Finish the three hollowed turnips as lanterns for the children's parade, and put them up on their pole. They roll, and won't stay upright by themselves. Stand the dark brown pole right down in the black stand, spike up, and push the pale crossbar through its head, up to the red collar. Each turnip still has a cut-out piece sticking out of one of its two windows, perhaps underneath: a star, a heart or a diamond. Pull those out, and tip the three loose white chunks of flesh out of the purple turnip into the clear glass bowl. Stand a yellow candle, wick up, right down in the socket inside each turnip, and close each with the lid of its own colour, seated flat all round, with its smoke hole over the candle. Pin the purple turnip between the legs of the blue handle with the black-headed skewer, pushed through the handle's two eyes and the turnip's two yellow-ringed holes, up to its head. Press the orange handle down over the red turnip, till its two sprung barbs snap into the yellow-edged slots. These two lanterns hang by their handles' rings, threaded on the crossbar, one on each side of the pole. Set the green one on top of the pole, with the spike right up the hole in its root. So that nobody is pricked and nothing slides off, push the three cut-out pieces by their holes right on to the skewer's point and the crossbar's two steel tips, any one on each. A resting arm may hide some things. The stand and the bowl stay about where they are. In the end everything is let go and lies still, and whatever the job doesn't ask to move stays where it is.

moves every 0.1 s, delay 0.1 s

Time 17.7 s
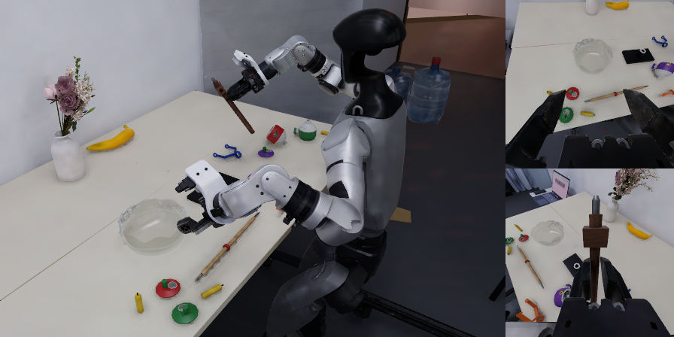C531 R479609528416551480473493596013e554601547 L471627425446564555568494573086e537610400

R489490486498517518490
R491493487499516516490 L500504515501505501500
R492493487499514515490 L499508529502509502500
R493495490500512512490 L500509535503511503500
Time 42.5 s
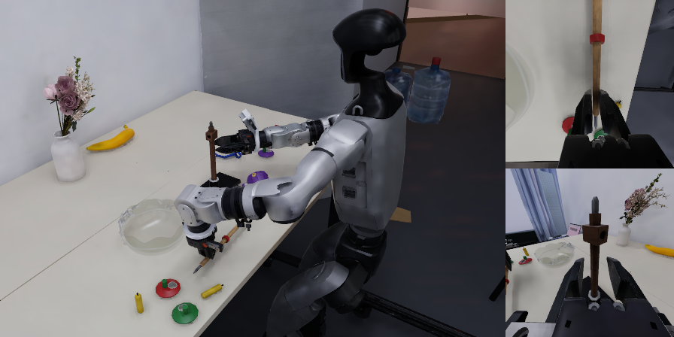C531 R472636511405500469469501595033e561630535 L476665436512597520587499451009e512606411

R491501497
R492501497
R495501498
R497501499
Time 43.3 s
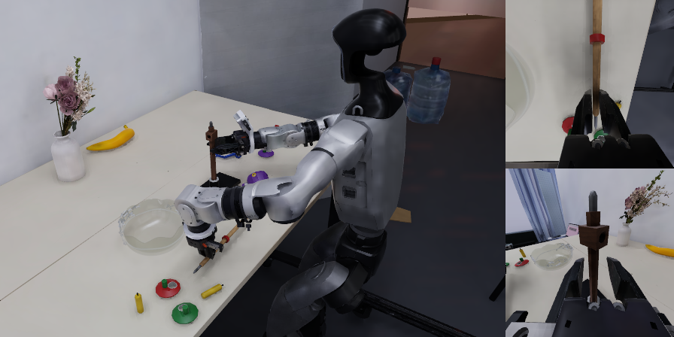C531 R469637511405500469469501595033e558630534 L476665436512597520587499451009e512606411

R500500498
R500500498
R500500498
R500500498
R500500498
R500500498
R500500498
hold
R500500499500500500467
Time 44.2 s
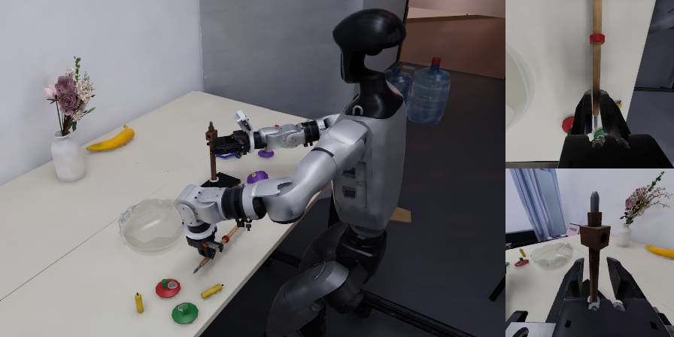C531 R469636511405500469469501595033e558630533 L476665436512597520587499451009e512606411

R500500499500500500467
R500500499500500500481
R500500499500500500487
R500500498500500500487
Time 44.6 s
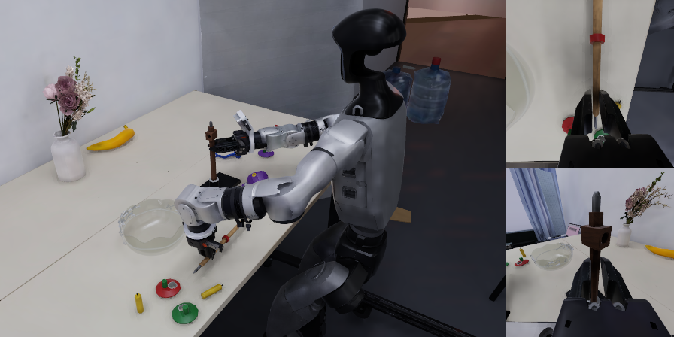C531 R469636511405500469469501595014e558630533 L476665436512597520587499451009e512606411

R500500498500500500487
hold
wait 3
L488491504504501507492
L476482507508502514492
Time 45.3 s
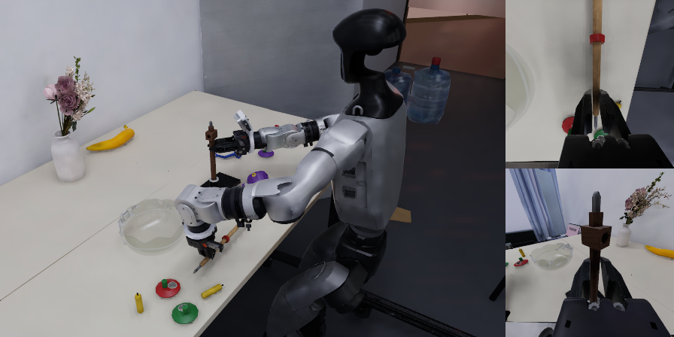C531 R469636511405500469469500595014e558630533 L476665436511597520587500451009e512606411

L469475510511503518492
L468474511511503519492
L468473512511502519492
L468472512511501519492
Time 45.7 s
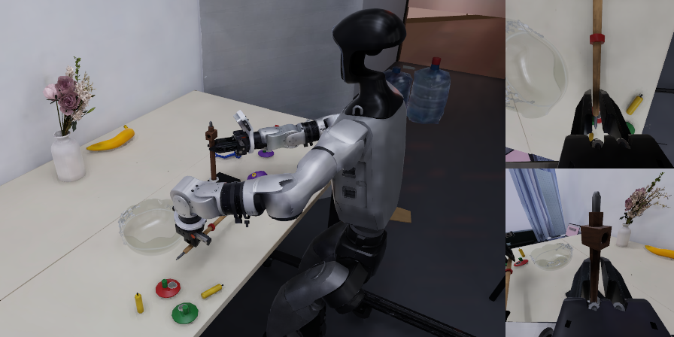C531 R469636511405500469469500595014e558630533 L466657440493595532583523450009e512604411

L469471512511501520492
L469471512511501520492
L471471513511500520492
L471471514512499519492
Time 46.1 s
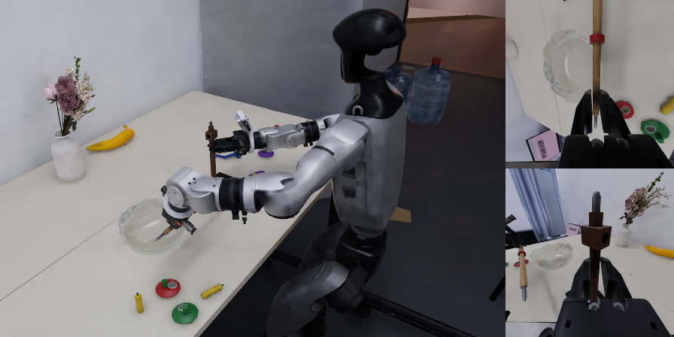C531 R469636511405500469469500595014e558630533 L455647444472585544574549454009e512603412

L474472514512499519492
L474471515512499519492
L476473515512498519492
L477474515512498519492
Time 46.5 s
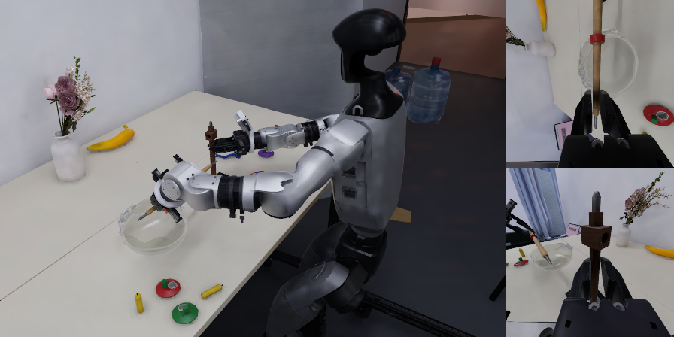C531 R469636511405500469469500595014e558630533 L446637449453570554561570463009e511604412

L485481513509498514492
L492488511505499509492
L496492510504499506492
L497494509503499505492
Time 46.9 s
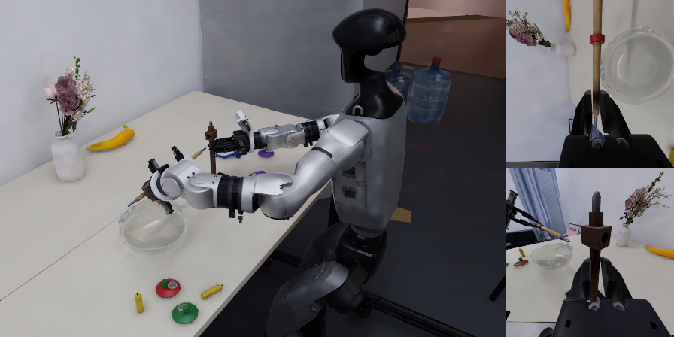C531 R469636511405500469469500595014e558630533 L441631453442556559550582471009e511605413

L498495509503499504492
L498494509503499504492
L498496506502500503492
L499498503
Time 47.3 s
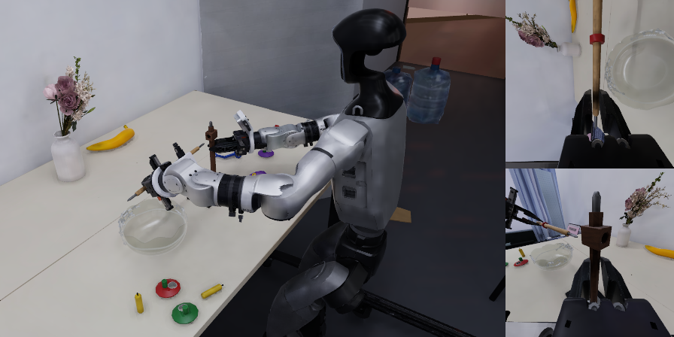C531 R469636511405500469469500595014e558630533 L440630455439552560546585474009e511605412

L499499502
L500499501
hold
L502498503
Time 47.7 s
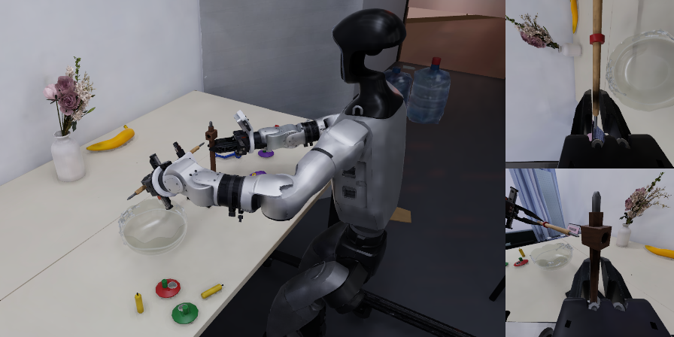C531 R469636511405500469469500595014e558630533 L440630456439551560546585474009e511605412

L503496506501499501492
L504495507
L504493508
L502494506
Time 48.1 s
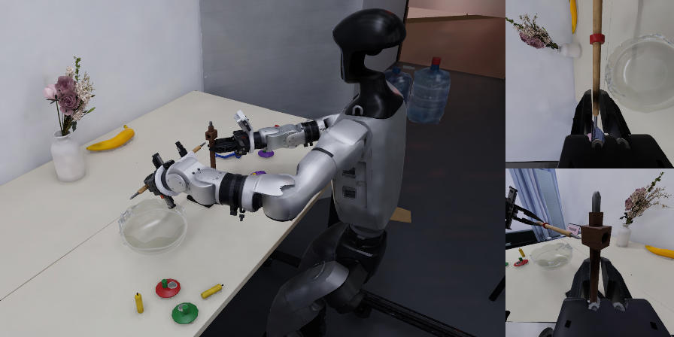C531 R469636511405500469469500595014e558630533 L441630457438552560546585474009e512605412

L501495504
L499496501
L499497501
L499497501
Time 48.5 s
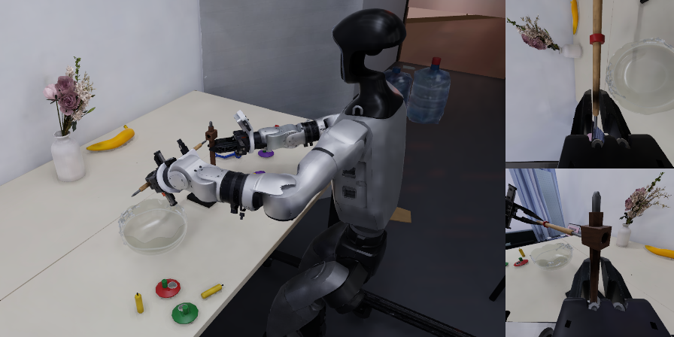C531 R469636511405500469469500595014e558630533 L442629458438551560546585474009e512605411

L499497501
L500498501
L500497501
L499498500
L499497501
L499497501
L499497501
L499497500
L499498500
L500498501
L499498501
L499498500
L499498500
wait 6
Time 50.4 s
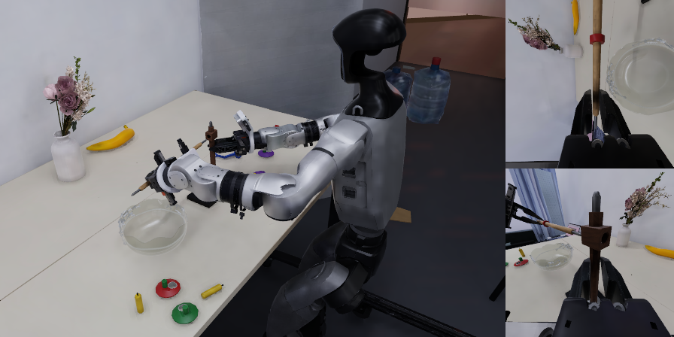C531 R469636511405500469469500595014e558630533 L442629458438551560545585475009e512604411

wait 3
L501498501
L501496502
L501497501
L501497501
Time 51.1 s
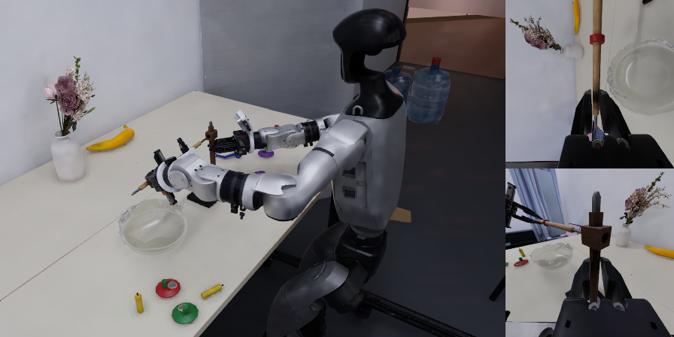C531 R469636511405500469469500595014e558630533 L442628458438550560545586475009e512604411

L501498501
hold
hold
hold
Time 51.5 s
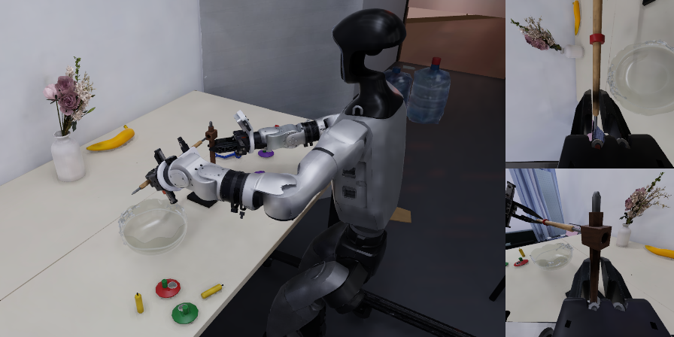C531 R469636511405500469469500595014e558630533 L442628459438550560545586476009e512604411

hold
hold
hold
hold
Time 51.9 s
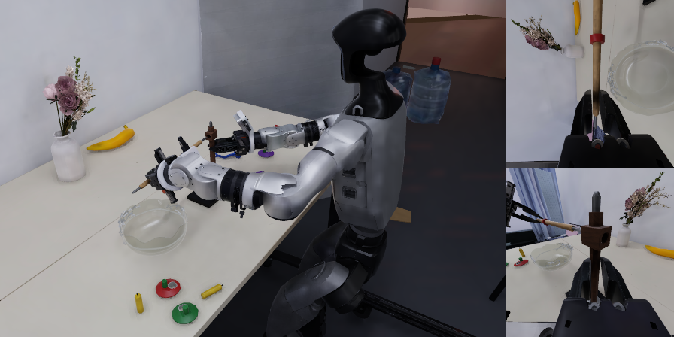C531 R469636511405500469469500595014e558630533 L442627459438550560545586475009e512604411

L500501500
L501501500
L501501501
L502501502
L501499503
L501499502
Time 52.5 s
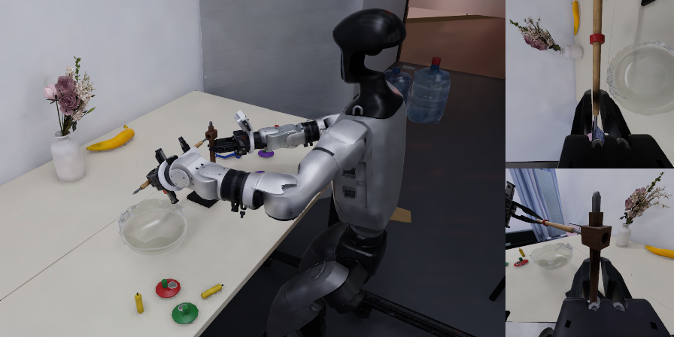C531 R469636511405500469469500595014e558630533 L443628459438551560546585475009e512604411

L500499502
L500499502
L501500503
L501500503
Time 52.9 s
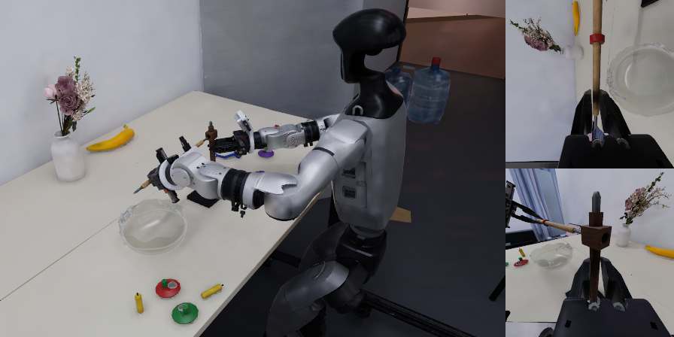C531 R469636511405500469469500595014e558630533 L443628460438551560546585475009e513604411

L501500503
L500499502
L502500504
L503500506
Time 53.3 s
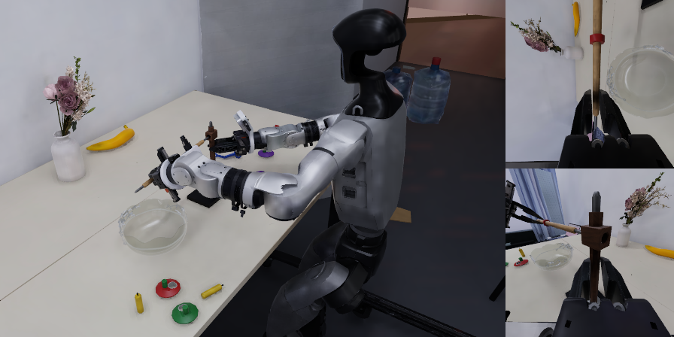C531 R469636511405500469469500595014e558630533 L443628460438551560545585475009e513604411

L503500507
L502499507
L503499507
L503500508
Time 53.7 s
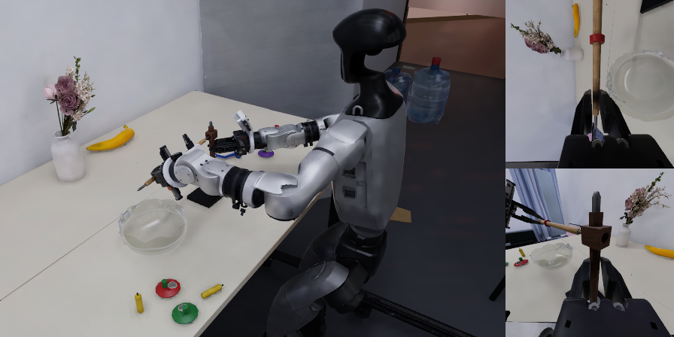C531 R469636511405500469469500595014e558630533 L444628462438551560546585475009e513604411

L503500508
L503501507
L503501507
L503501508
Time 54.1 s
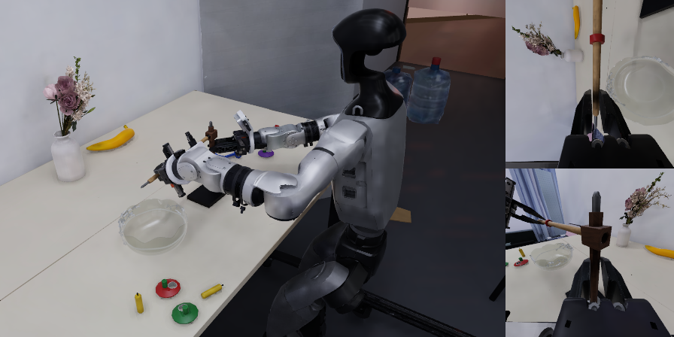C531 R469636510405500469469500595014e558630533 L445628465438551560546585475009e513604411

L503501508
L503500508
L503501508
L503500509
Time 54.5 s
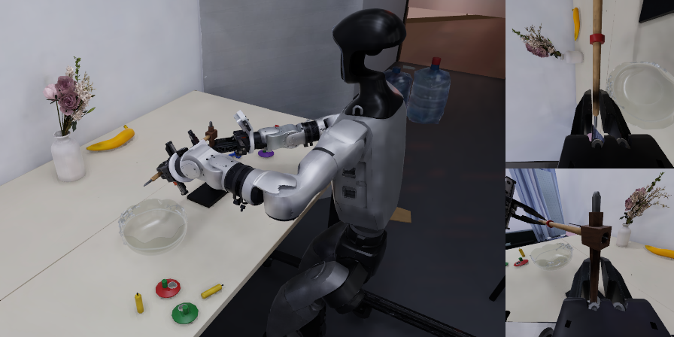C531 R469636511405500469469500595014e558630533 L447628467438551560546585475009e512604411

L503500508
L503499508
L503499509
L503500508
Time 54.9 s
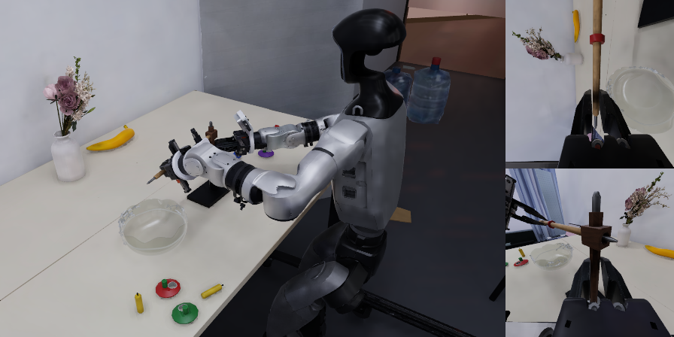C531 R469636511405500469469500595014e558630533 L448628469438551560546585475009e512605411

L501500505
L500500503
L499499502
hold
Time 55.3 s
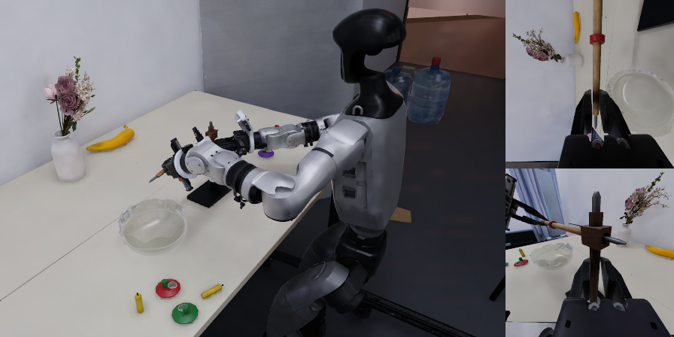C531 R469636511405500469469500595014e558630533 L448628471438551560546585475009e512605412

hold
L504500510501500501506
L508499518
L511499524
L512500524
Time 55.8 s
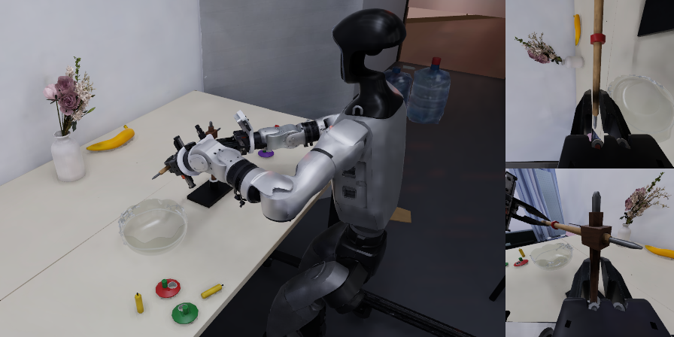C531 R469636511405500469469500595014e558630533 L450628475438550561546586476009e511606413

L513501524
L513501524
L513501524
L512501524
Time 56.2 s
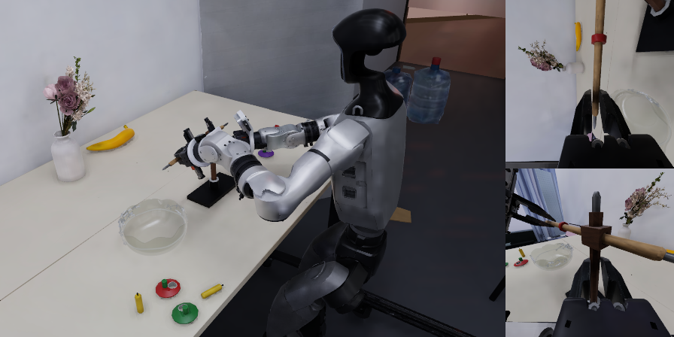C531 R469636511405500469469500595014e558630533 L454628484438550561546586476010e508609416

L508501515
L507501513
L507501513
L506500515
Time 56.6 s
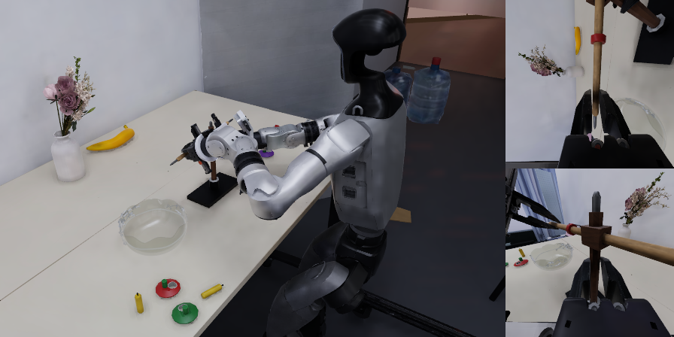C531 R469636511405500469469500595014e558630533 L458628489438550560546585476009e505611420

L505500512
L505499510
L504499509
L503499507
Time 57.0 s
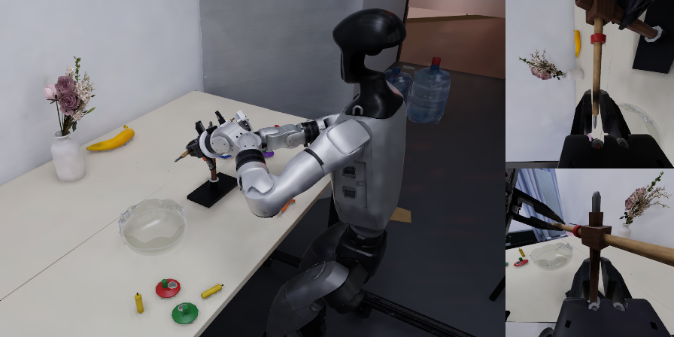C531 R469636511405500469469500595014e558630533 L459628493438551560546585476009e504612424

L503499507
L504499508
L504498509
L503498507
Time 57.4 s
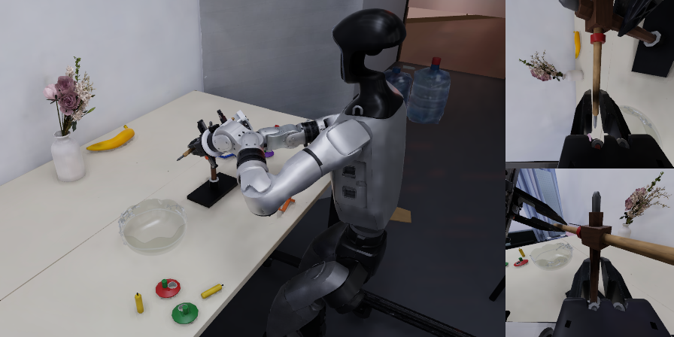C531 R469636511405500469469500595014e558630533 L460628495438551560546585476009e503613425

L502498504
L501498503
L501498503
L501498503
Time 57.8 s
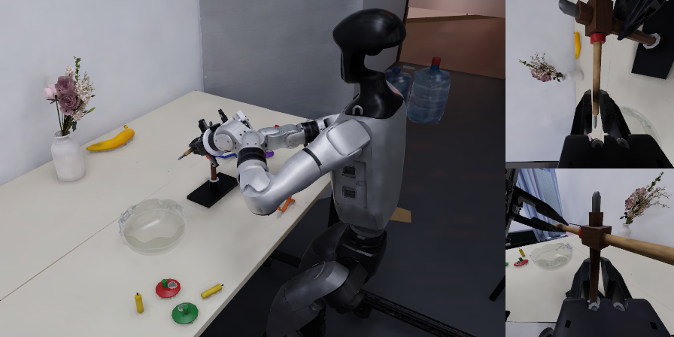C531 R469636511405500469469500595014e558630533 L461628496438551560546585476009e503613426

L501498503
L501498503
L501498503
L501498503
L501498502
L500498502
L500498502
L500498502
L500498502
L500498502
L501498502
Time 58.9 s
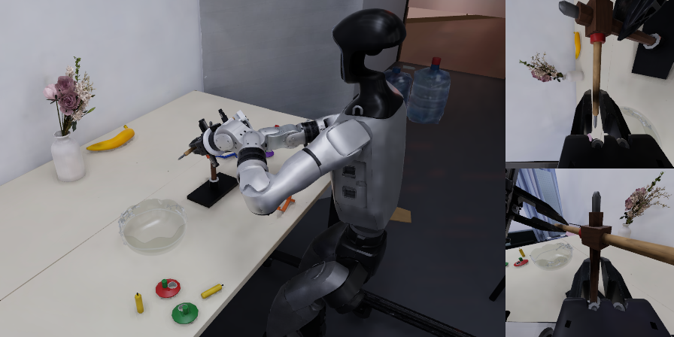C531 R469636511405500469469500595014e558630533 L461628496438551560546585475009e502613426

L500499502
hold
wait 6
L501498501
L501499499501501500490
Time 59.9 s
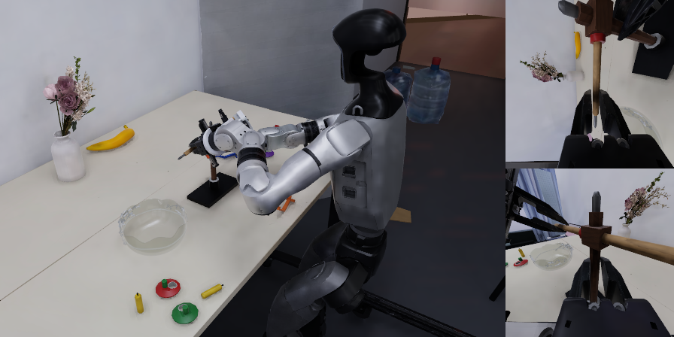C531 R469636511405500470470500595014e558630533 L461628496438550560546585475009e503613426

L501500497
L501500498501501500518
L501500498500500500518
L500501497499499499513
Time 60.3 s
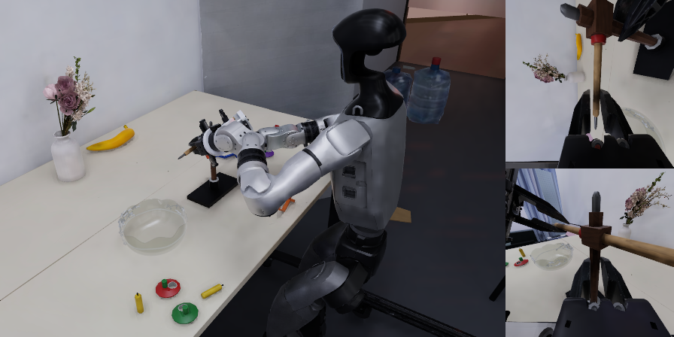C531 R469636510405500469469500595014e558630533 L461628496438549562544586476018e503614426

L500502497
L499503496
L500504496
L500504496
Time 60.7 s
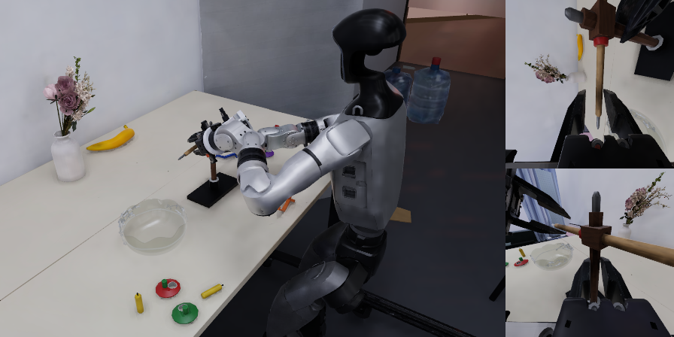C531 R469636510405500469469500595014e558630533 L461627497438548562544587476025e503613426

L504501492
L508498489
L509497487
L506499490
L505500491
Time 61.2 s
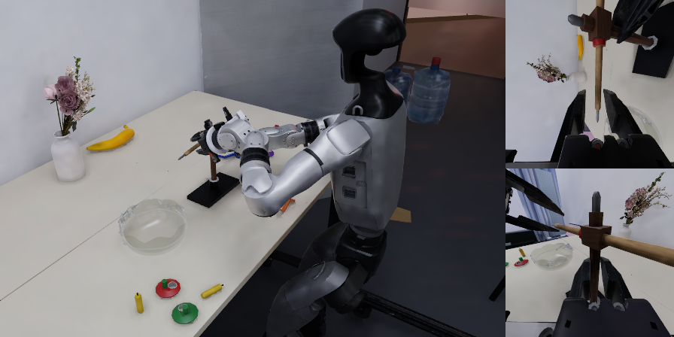C531 R469636510405500469469500595014e558630533 L463625495438548562543587476025e504612424

L505501491
L506501490
L506500491
L505500491
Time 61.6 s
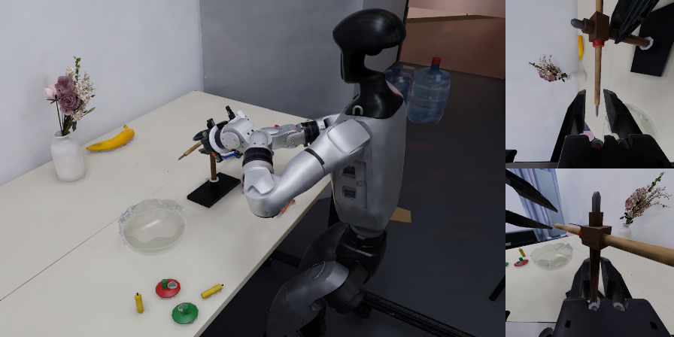C531 R469636510405500469469500595014e558630533 L465624493438548562543587476025e504612422

L504501491499499498500
L502503492498499498500
L501504494498498498500
L501504496
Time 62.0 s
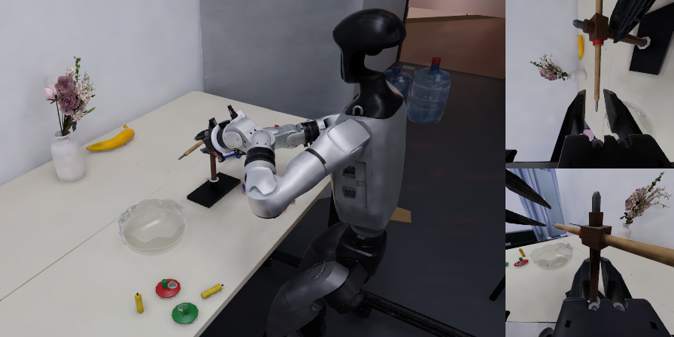C531 R469636510405500469469500595014e558630533 L466623491438548562543587476025e505611421

L500505496498498498500
L500506496
L500505496
L500505496
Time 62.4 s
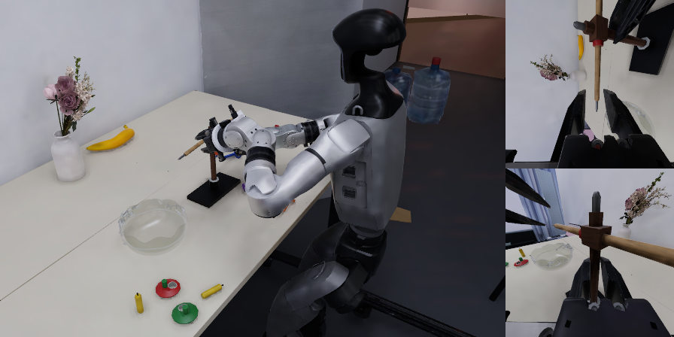C531 R469636510405500469469500595014e558630533 L467623491438548562544587476025e505611421

L500505496
L500505496
L500505496
L500505496
L499505496
L499505496
L499505496
L499505496
L499505496
L499504496
L499504497
L499504497
L499503496
L499503496
L499503496
L499503496
L499504496
L499503498
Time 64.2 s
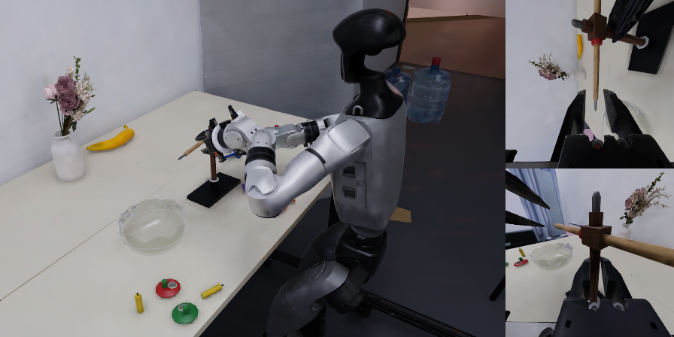C531 R469636510405500469469500595014e558630533 L466623491438549561544586476025e505611421

R500500501500508500490 L500502499
R500500502500515500490
R500500501501520500490
R500500501501521500490
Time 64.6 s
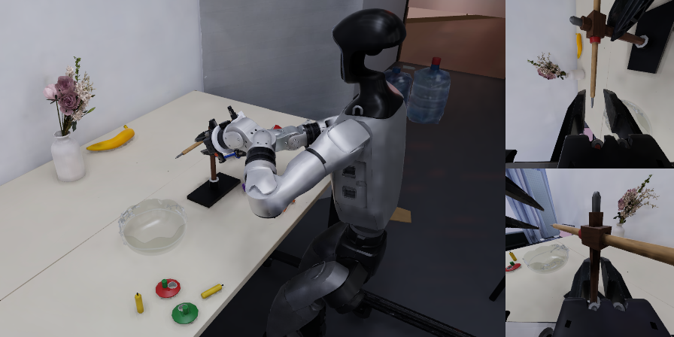C531 R468636511402500480480501598014e559632532 L466624491438549561545586476025e505611421

R501500501501522500490
R501500502501522500490
R501501502501522500490
R502501502501522500490
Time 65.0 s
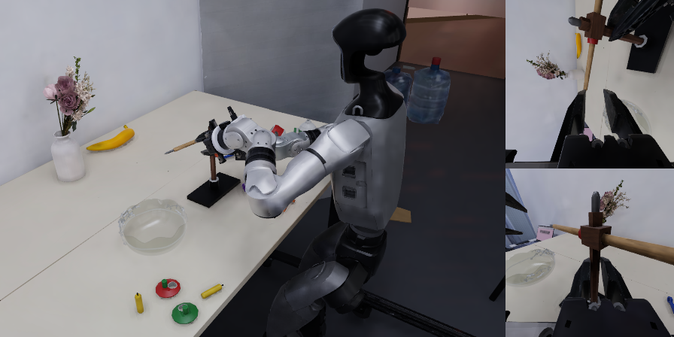C531 R468636512400501507507501600014e558634527 L466624491438550560545586475025e505611421

R502501502501514500490
R502501504501507500490
R501500504501503500490
R501500504
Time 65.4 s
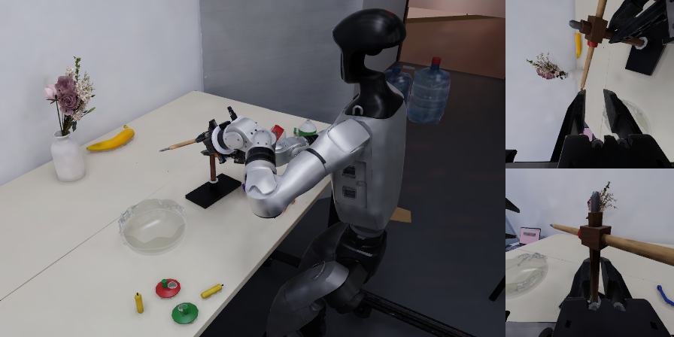C531 R468636511402501520520501598014e556636523 L466624491438550560545586475025e505611421

R501501504
R501500504
R501500503
R501501504
R501500504
R501500504
R501500503
R501500503
R501500504
R501500503
R501500503
R501500504
R501500504
R501500503
R501500504
R501500504
R501500503
R501500503
R501500504
R501500504
R501500503
R500500501
R499500499
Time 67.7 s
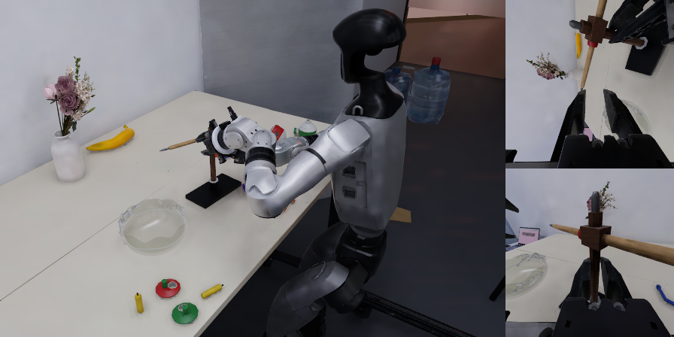C531 R468636511402501521521501598014e556636522 L467624491438550560545586475025e505611421

R499500499501502500516
R500500500501501500516
R500500500501500500513
hold
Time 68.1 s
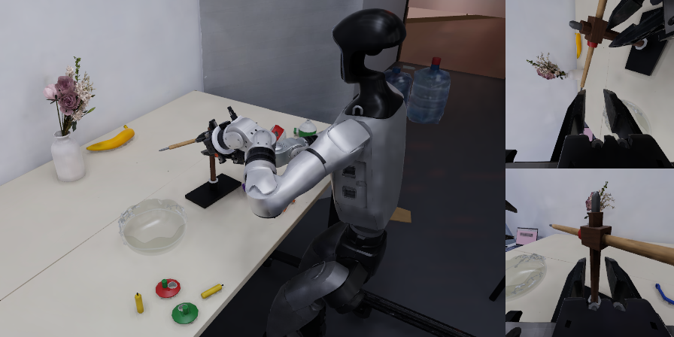C531 R468636511403501522522501597028e556636522 L467624491438550560545586475025e505611421

hold
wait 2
R515500497
R530500495
R527499493
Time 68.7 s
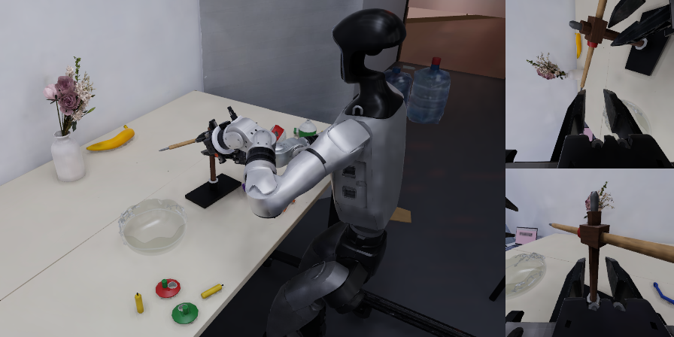C531 R471637511403502523523500597029e558636523 L467624491438550560545586475025e505611421

R525500501497500503500
R528504512493502505500
R530506517492502505500
R525502519490500506500
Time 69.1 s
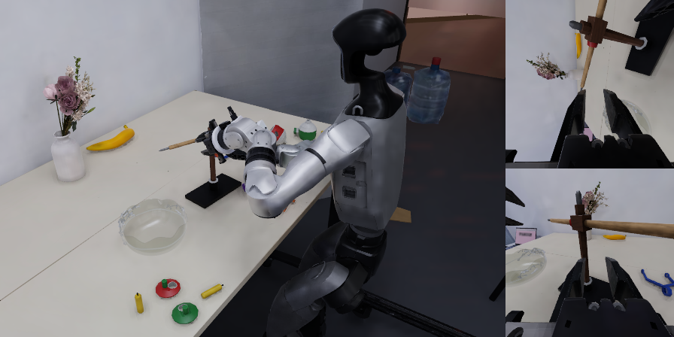C531 R481639514403501525525505597029e567639526 L467624491438550560545586475025e505611421

R522504525488499505500
R523508531485500504500
R515504521488500503500
R509505523488499500500
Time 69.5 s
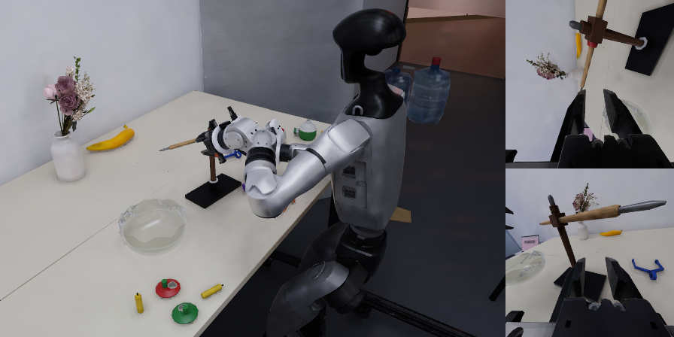C531 R489642522403500525524517595029e577639529 L467624491438550560545586475025e505611421

R505510530487497496500
R506514533487497494500
R501516533488498489500
R497520535490498483500
